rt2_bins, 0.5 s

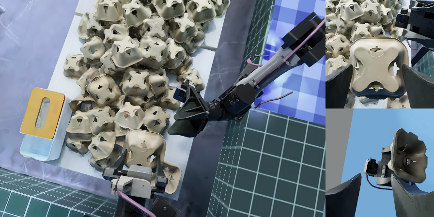R 139 -12 327, 69 60 39, -13 64 -75, 47. L 156 100 339, 42 -86 -30, -90 -43 -2, 76. Camera 125 58 919, 10 -14 -99, -82 -58 0

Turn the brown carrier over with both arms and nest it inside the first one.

0 129 131 130 128 128 128 115 129 126 133 125 123 117 149
